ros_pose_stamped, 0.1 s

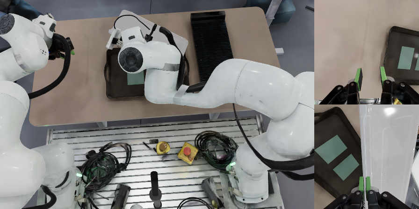R 408 10 415, 63 -9 -77, 65 -48 59, 7. L 455 332 359, 31 -24 -92, 26 -91 32, 39. Camera -239 -13 1327, 41 -1 -91, -7 -100 -2
right_pose: {position: {x: 0.4084, y: 0.0104, z: 0.4150}, orientation: {x: 0.817, y: 0.466, z: 0.269, w: 0.207}}
right_gripper: {position: 0.0071}
left_pose: {position: {x: 0.4552, y: 0.3317, z: 0.3587}, orientation: {x: 0.968, y: 0.152, z: 0.136, w: 0.144}}
left_gripper: {position: 0.0394}

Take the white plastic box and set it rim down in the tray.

right_pose: {position: {x: 0.3970, y: 0.0108, z: 0.3771}, orientation: {x: 0.755, y: 0.510, z: 0.315, w: 0.268}}
right_gripper: {position: 0.0000}
left_pose: {position: {x: 0.4563, y: 0.3352, z: 0.3568}, orientation: {x: 0.969, y: 0.154, z: 0.136, w: 0.139}}
left_gripper: {position: 0.0403}
